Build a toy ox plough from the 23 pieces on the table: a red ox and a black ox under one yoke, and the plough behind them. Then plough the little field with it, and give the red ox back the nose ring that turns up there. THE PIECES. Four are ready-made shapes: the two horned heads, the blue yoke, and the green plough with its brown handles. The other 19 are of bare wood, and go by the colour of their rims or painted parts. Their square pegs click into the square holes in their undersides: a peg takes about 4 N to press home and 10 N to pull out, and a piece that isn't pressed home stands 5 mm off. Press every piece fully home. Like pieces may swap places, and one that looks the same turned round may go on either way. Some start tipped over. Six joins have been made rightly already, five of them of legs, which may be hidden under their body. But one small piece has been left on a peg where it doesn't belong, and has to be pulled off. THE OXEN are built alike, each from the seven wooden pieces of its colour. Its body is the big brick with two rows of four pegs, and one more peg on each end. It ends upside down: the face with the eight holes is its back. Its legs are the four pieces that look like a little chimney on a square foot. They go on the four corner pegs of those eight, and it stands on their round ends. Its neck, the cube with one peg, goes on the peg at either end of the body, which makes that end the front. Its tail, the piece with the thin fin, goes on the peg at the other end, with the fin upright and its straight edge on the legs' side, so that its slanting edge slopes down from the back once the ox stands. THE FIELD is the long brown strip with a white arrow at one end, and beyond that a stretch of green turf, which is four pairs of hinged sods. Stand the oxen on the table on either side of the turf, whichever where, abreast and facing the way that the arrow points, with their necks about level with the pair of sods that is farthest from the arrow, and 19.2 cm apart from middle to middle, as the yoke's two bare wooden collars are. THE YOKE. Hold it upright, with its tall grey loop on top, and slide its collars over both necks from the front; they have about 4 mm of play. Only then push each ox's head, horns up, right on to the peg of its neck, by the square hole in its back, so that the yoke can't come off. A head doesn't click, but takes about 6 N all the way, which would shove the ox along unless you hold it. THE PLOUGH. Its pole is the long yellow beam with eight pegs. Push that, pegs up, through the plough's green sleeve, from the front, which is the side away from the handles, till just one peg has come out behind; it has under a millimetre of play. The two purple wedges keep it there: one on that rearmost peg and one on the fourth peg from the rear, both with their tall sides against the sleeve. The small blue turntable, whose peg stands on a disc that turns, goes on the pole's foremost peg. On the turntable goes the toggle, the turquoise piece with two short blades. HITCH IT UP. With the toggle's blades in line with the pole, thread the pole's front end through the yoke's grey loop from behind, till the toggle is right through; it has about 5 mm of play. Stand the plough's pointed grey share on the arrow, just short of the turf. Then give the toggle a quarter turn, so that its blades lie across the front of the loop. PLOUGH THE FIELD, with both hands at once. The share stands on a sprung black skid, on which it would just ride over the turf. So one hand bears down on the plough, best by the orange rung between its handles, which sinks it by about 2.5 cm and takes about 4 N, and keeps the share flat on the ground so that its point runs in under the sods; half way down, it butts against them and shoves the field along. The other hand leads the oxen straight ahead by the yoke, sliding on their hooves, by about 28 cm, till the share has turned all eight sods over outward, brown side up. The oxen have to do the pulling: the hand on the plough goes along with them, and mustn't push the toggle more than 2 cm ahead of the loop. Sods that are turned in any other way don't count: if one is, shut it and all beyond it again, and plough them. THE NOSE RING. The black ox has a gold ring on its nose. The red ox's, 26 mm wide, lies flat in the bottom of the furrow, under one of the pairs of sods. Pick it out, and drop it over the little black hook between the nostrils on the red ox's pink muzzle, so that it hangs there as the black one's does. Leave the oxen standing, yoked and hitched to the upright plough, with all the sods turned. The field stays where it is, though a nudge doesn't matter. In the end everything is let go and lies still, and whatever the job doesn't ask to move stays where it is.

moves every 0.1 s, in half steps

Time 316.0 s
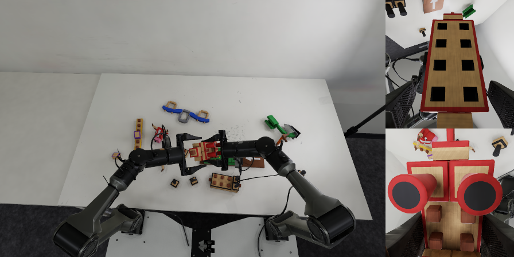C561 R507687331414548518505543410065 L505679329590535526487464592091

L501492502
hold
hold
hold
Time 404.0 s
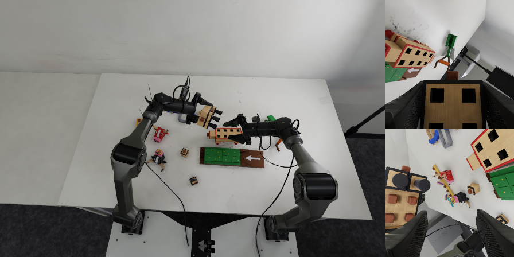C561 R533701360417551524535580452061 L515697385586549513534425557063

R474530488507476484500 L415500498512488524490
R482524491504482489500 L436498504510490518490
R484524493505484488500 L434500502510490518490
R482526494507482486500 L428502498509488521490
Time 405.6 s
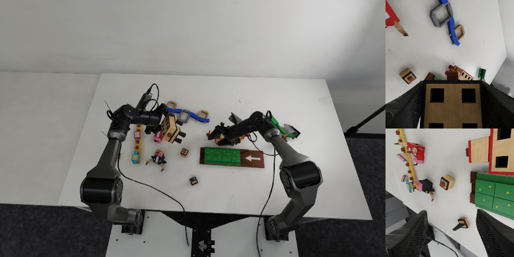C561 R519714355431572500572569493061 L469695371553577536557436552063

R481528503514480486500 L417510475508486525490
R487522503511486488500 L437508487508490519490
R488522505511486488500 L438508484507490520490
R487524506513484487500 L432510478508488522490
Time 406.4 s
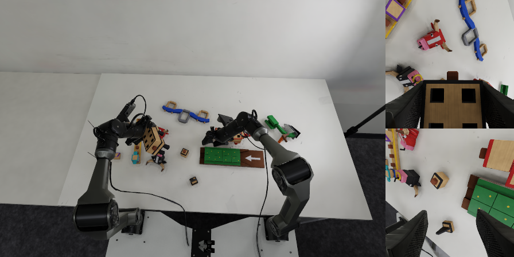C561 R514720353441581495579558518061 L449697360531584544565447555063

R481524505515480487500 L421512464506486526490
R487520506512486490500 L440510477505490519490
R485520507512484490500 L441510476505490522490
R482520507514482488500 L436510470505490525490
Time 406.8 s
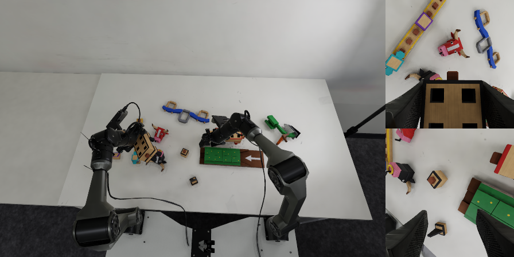C561 R511723353447585495580552531061 L440698353519586547567454558063

R480522507515480487500 L424512462506488529490
R485518507511486491500 L441510476505490522490
R480522507515480490500 L464506494504494515490
R472524507520474486500 L482500507504498507490
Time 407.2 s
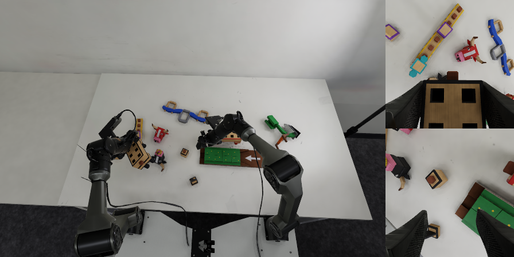C561 R507725353453588495578545544061 L433700348509587548569460560063

R463528505524466482500 L488500510504498505490
R460528505527464483500 L489498512
R460526505527464483500 L489500512
R458524506528464484500 L489500512
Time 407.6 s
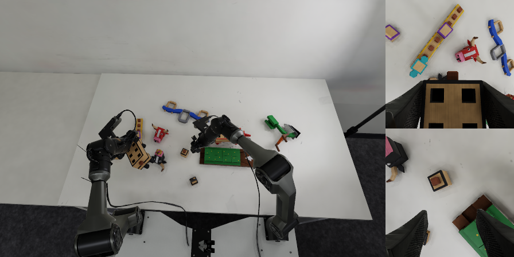C561 R500729352462593498569530566061 L432700348509587548569460560063

R455522506528464484500 L489498512
R455522506528464484500 L489500512
R457520505527466485500 L489500512
R463518505524472488500 L489500512
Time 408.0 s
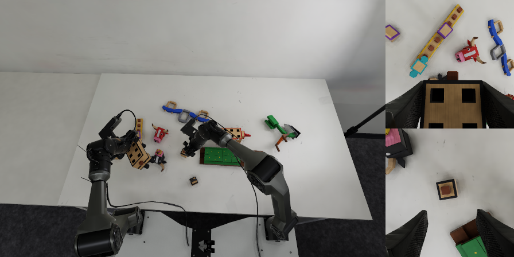C561 R493732351470595504555514582061 L432700348509587548569460560063

R467514507519476492500 L489500512
R479510509515486496500 L489500512
R485510510510492497500 L492500509
R486514509509494498500 L495502507
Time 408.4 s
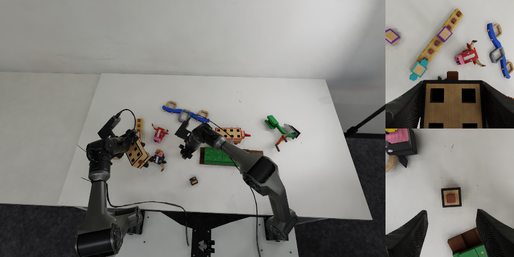C561 R490733351473596507547506588061 L431699349507586550569459560063

R485516507507494499500 L497502503
R485518507507494499500 L498502501
R484516508507494499500 L498504501
R484514508507496499500 L498504501
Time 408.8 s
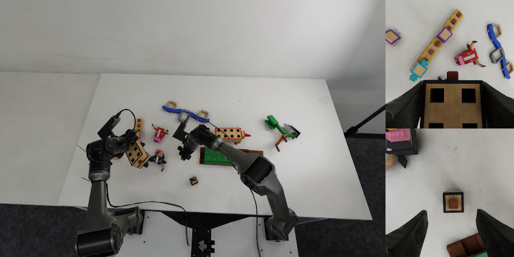C561 R488736351475596509543503590061 L431699349507586550569459560063

R489510509506498501500 L500502503
R494506508 L500502503
R496504508
R496504508
R496504508
R496504508
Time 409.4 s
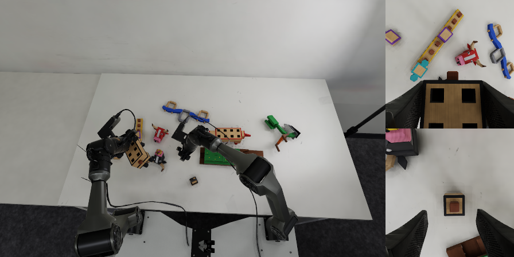C561 R487736352475596509542502591061 L431699349507586550569460560063

R496504508
R498504507
R498504507
R498504507
R498504507
R498504507
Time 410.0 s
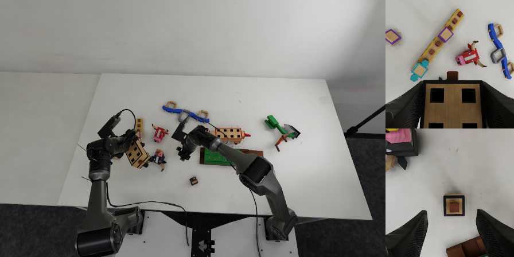C561 R487736352475596510542502591061 L431700349507587550569460560063

R498504507
R498504504
R500504503
hold
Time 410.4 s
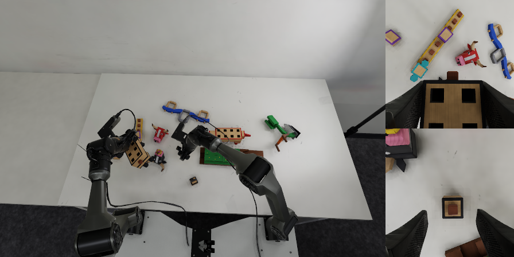C561 R487737352474596511542501591061 L431699349507586550569460560063

hold
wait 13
R500514503
R500528503
R500524503
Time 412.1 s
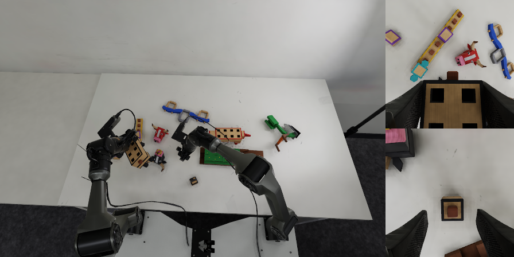C561 R487739353474596511543501590061 L431699349507586550569460560063

R498526501
R494522502
R494522502
R496516501
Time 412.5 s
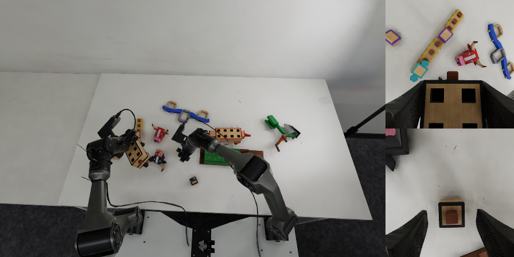C561 R486743353475596511543501590061 L431699349507586550569460560063

R496514501
R494512502
R494514502
R493514501
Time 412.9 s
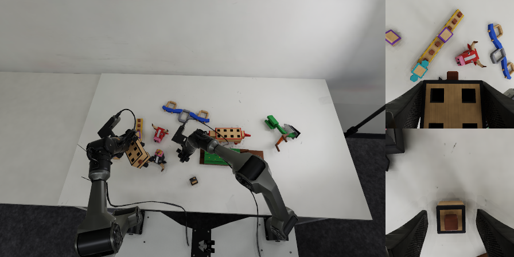C561 R486746353475596511543501590061 L431699349507586550569460560063

R491514502
R494508502
R494502499
R494496499
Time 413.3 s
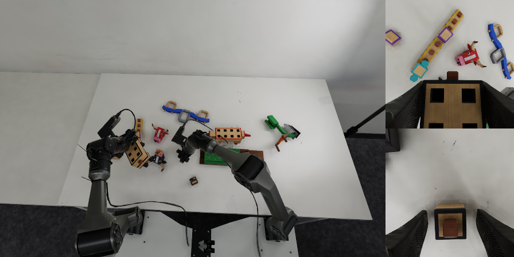C561 R486748354475596511543501590061 L431699349507586550569460560063

R494496499
R494496499
R494496499
R494496499
R494496499
R494496499
R494496499
R496496498
R497496500
R496496501
R497496500501498502490
R497496500
R497496500501498502460
R497496500500498500460
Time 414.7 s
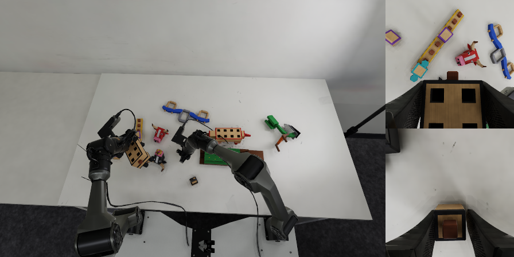C561 R486748354475596511543501590034 L431699349507586550569460560063

R497496500500498500463
R499496498500498500470
R499496498500498500470
R497496500500500500470
R497496500
R499496498
R497496497
R496496498
R499496498
R499496498
R499496498
R499496498
R499496498
R497496500
hold
R499496498
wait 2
R500468497
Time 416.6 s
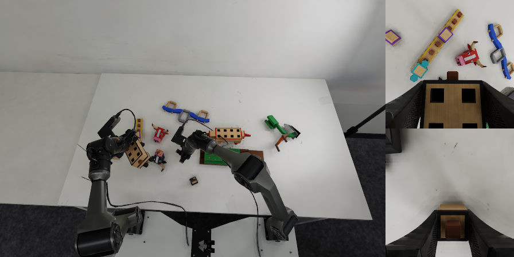C561 R485748354475596511542501591031 L431699349507586550569460560063

R502440496502500499490
R508416488510500497490
R513404481522500495490
R514428483519500495490
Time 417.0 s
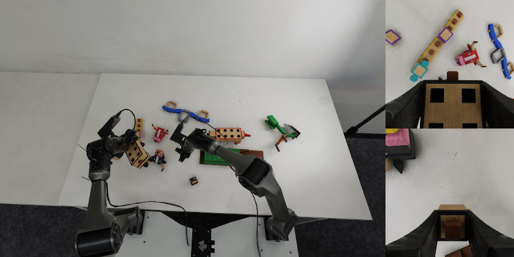C561 R486738352475596515542496591031 L431699349507586550569460560063

R519438476523500494490
R528438471528500493490
R524440475526500494490
R518430477531498500490
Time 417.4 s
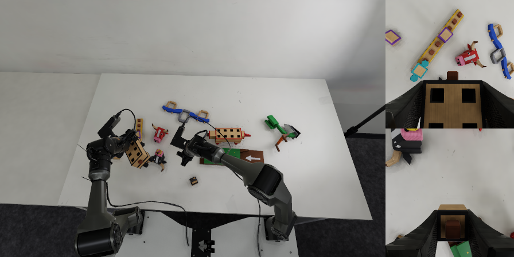C561 R489727347480593529541481589031 L431699349507586550569460560063

R519424476535498502490
R518434477531498503490
R515436480529496507490 L527506511501502492490
R515440480528496508490 L555514522499504483490
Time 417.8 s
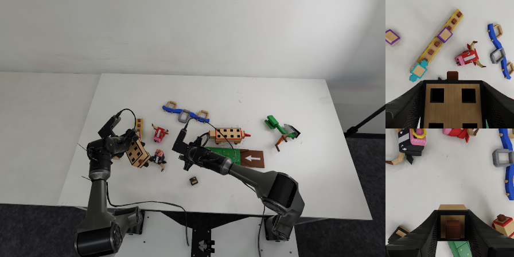C561 R492716342478587543540467586031 L432700350508586550569459560063

R515438477528494508490 L575518531498504476490
R510450484522496508490 L564514524499502477490
R509450482522494508490 L569514521499502477490
R511448478523492509490 L576516520498502476490
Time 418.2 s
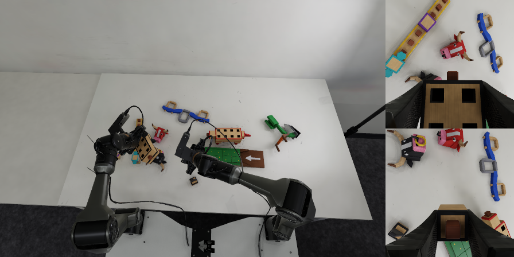C561 R494708339474581553538458582031 L443702354518585549565452559063

R512442474526492512490 L589522520495502473490
R507454481522494511490 L570520512495500478490
R509456480520492512490 L569520508492498478490
R511454475520490512490 L578522506491498476490
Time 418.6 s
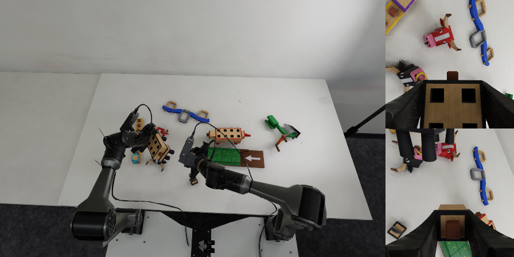C561 R496701335467572561537451579031 L454705357528584547560446560063

R513448469523488515490 L590524506491500474490
R508456478517492512490 L569520502492500478490
R506460476516490513490 L568522498491498479490
R510460471517488514490 L576524494488496479490
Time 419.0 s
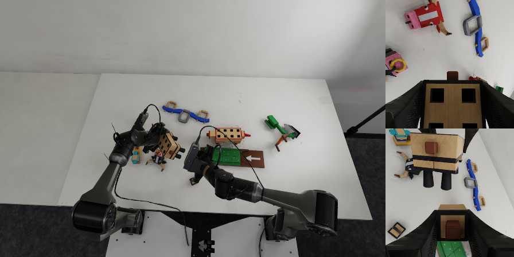C561 R498695330460564565537446576031 L466708359537582544553443562063

R513456466520486517490 L589528491485496476490
R508462475516488513490 L569522492487496482490
R504472483513490510490 L564522489487496482490
R503480487510492509490 L561522486489496483490
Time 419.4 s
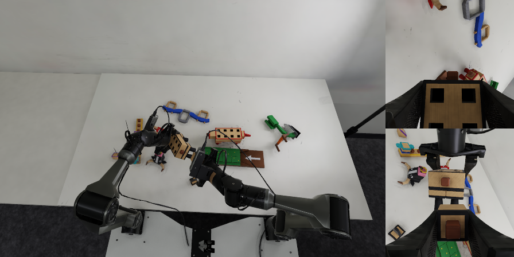C561 R499690326452556567536443574031 L477712358544581540547442567063

R503486487509492508490 L560522484487496485490
R502486490509492508490 L554520484488496486490
R502486493508494506490 L545516486490498488490
R502488493505494506490 L537512488491498489490
